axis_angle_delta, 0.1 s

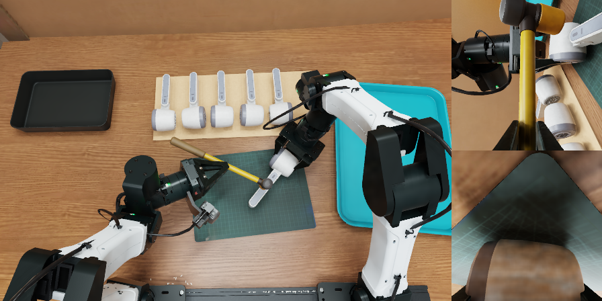R 321 -98 37, -35 39 -85, -64 -76 -8, 51. L 274 58 135, 41 -89 -21, -10 19 -98, 13. Camera 65 39 801, 35 2 -94, -1 -100 -2

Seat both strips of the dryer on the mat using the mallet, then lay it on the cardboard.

right position: 0.0 0.0 0.0; gripper: 1.0
left position: 2.5 -1.8 -0.2; rotation: -0.40 0.88 0.26 2.1; gripper: 0.0
